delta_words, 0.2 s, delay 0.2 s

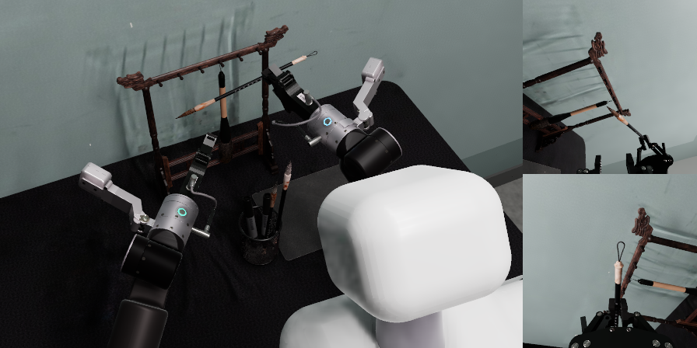R 11 796 898, -60 2 80, 20 97 13, 6. L -99 849 772, 23 9 97, 34 -94 1, 36. Camera 1179, 0 76 64, 100 1 0

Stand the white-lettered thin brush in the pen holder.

R left 9 up 1 near 16 tipnear 7 cw 2 tipleft 12 close 6 L right 19 up 39 away 24 tipnear 6 ccw 8 tipright 13 open 1
